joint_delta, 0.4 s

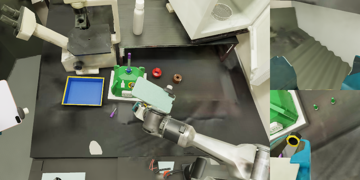R joints 57 78 -60 -30 65 -121, 275 -94 117, 48 -9 -87, -54 -81 -22, 26. L joints 33 69 -67 4 57 -116, 300 473 169, 48 30 -82, -83 -12 -54, 25. Camera -2 10 846, 45 -10 -89, -12 -99 5

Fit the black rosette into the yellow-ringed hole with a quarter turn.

R614589469274523448494 L500500500500500500501
